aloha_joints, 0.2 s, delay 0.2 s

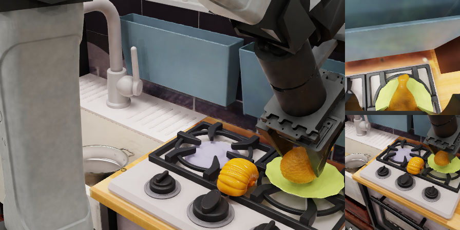R joints -12 93 60 -23 0 -3, 367 -78 56, 56 -11 -82, -17 -99 2, 45. Camera -146 -274 398, 69 56 -46, 63 -77 0
[-0.208, 1.620, 1.054, -0.397, -0.005, -0.044, 0.61]

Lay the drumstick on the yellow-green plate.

[-0.208, 1.623, 1.056, -0.395, -0.008, -0.046, 0.84]
